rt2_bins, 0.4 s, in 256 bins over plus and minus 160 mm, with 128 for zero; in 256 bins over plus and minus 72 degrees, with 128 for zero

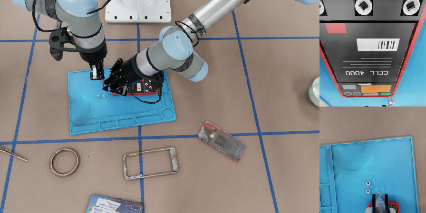R 421 -127 111, 0 0 -100, -100 0 0, 15. L 418 -117 34, -1 -72 -69, 100 0 0, 22. Camera 847 -4 805, -41 7 -91, 6 100 5

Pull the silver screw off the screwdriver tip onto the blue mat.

0 128 128 128 128 128 128 255 128 129 128 128 128 128 191
